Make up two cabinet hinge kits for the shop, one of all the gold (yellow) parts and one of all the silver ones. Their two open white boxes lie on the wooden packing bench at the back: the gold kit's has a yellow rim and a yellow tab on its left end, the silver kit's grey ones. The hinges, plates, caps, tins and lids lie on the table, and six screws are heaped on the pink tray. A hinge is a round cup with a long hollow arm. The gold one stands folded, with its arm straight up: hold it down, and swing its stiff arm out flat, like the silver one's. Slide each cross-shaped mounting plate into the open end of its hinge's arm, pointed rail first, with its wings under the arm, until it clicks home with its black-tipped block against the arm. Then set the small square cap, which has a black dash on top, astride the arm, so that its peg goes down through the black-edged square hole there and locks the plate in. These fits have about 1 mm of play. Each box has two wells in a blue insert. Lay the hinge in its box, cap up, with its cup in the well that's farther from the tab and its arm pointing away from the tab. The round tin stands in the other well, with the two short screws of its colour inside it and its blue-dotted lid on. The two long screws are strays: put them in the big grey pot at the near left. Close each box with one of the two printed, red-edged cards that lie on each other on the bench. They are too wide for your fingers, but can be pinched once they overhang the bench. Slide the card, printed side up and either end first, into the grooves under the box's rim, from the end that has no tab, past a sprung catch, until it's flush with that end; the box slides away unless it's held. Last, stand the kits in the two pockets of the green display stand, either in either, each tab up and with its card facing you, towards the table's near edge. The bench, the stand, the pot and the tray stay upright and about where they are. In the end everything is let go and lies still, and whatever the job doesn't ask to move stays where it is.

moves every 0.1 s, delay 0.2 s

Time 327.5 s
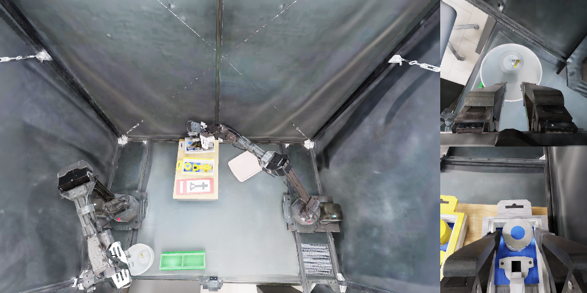C563 R465737376421561494493501600038 L413738235498600502548503412019

R499511497
R500511498
R500511498
R500511498
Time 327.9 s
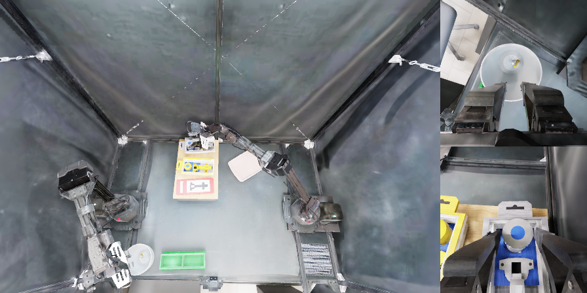C563 R465737376420560494492500600038 L413738235498600502548503412019

R500511498
R500510498
R499508498
R499508498
R499506499
